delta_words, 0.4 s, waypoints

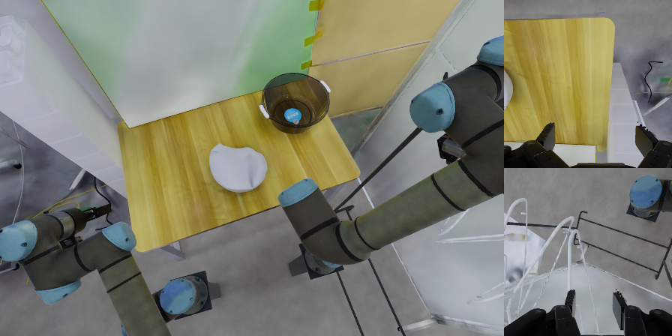R 517 572 254, 31 90 -31, -50 43 75, 44. L -516 826 231, -6 89 46, -95 9 -30, 88. Camera 1250, 0 90 43, 100 0 0

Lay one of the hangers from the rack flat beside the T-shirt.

R right 22 up 17 near 27 tipnear 3 ccw 2 tipright 1 open 1 L right 0 close 1
